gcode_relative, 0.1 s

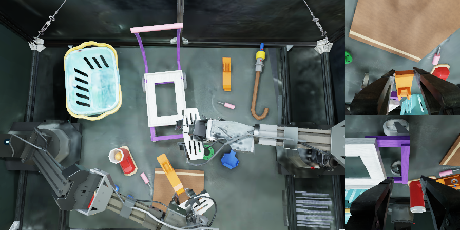R 40 -4 128, -2 34 -94, -99 -11 -2, 38. L -150 -15 109, 28 17 -94, -51 86 0, 25. Camera 3 7 866, 15 2 -99, 1 -100 -1

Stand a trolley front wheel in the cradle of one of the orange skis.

T1 G91 G1 X-0.4 Y0.1 Z-0.4 A0.0 B0.0 C0.0 S37.6
T2 G91 G1 X0.0 Y0.0 Z0.0 A0.0 B0.0 C0.0 S0.0
